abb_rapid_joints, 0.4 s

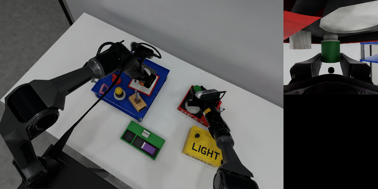R joints 10 158 -107 -50 -33 37, 607 -39 65, 70 63 -34, -66 75 1, 39. L joints -16 118 -96 5 54 -13, 469 192 198, 34 -3 -94, 8 100 -1, 97. Camera 167 1 835, 34 20 -92, 52 -86 0
T_ROB_R: MoveAbsJ [9.9,158.0,-106.7,-50.0,-33.5,36.8], vmax, fine, tool0;
T_ROB_R: g_MoveTo 39.5;
T_ROB_L: MoveAbsJ [-16.2,117.6,-95.9,5.1,54.1,-12.8], vmax, fine, tool0;
T_ROB_L: g_MoveTo 97.0;

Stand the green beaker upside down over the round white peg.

T_ROB_R: MoveAbsJ [10.1,160.4,-108.3,-49.1,-35.0,35.7], vmax, fine, tool0;
T_ROB_R: g_MoveTo 0.0;
T_ROB_L: g_MoveTo 97.6;
